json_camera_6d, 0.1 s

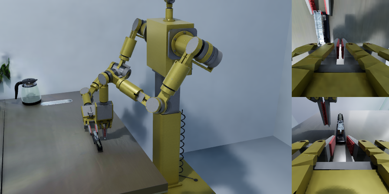R -302 201 1942, 27 68 -68, -96 10 -28, 28. L -231 206 1869, -5 86 51, 96 -11 27, 4. Base. Camera 872, 0 -94 -34
{"right": {"position": [-0.302, 0.201, 1.942], "rotation": [0.118, -0.728, -0.676, -0.956, 0.102, -0.277], "gripper": 0.028}, "left": {"position": [-0.231, 0.206, 1.869], "rotation": [-0.289, -0.498, 0.818, 0.956, -0.106, 0.273], "gripper": 0.004}, "base": [0.000, 0.000, 0.000]}

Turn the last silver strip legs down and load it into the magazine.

{"right": {"position": [-0.301, 0.201, 1.942], "rotation": [0.119, -0.727, -0.676, -0.955, 0.103, -0.278], "gripper": 0.017}, "left": {"position": [-0.231, 0.207, 1.869], "rotation": [-0.288, -0.498, 0.818, 0.956, -0.105, 0.273], "gripper": 0.000}, "base": [0.000, 0.000, 0.000]}
